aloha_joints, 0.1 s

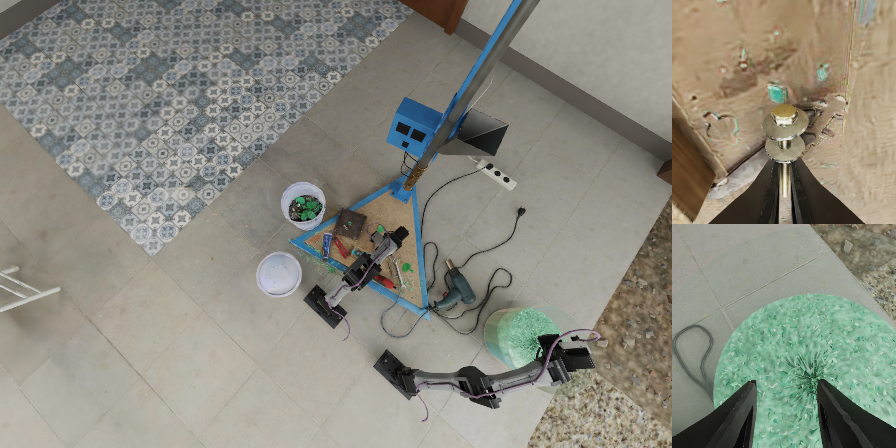R joints -31 130 137 -55 0 0, 503 -534 262, 57 -34 -74, -51 -86 0, 36. L joints -6 126 87 -50 0 -90, 403 187 18, 2 0 -100, 99 -10 2, 6. Camera 79 228 1362, 19 17 -97, 66 -75 0
[-0.104, 2.194, 1.514, -0.879, 0.003, -1.575, 0.07, -0.549, 2.271, 2.390, -0.960, -0.005, -0.003, 0.40]

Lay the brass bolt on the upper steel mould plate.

[-0.100, 2.166, 1.543, -0.936, 0.003, -1.571, 0.01, -0.549, 2.271, 2.390, -0.960, -0.005, -0.003, 0.40]
